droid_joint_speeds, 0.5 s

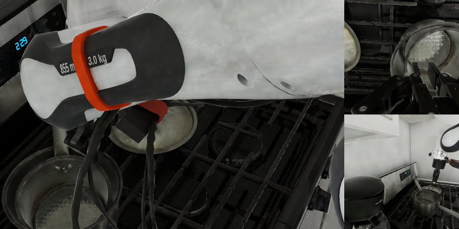R joints -5 2 -10 -125 5 137 -31, 562 -140 203, 17 2 -99, -22 97 -2, 20. Camera 117 216 801, 46 -56 -68, -77 -63 0

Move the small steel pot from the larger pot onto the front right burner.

[-0.03, 0.07, 0.00, 0.04, 0.09, 0.04, -0.10, 0.78]
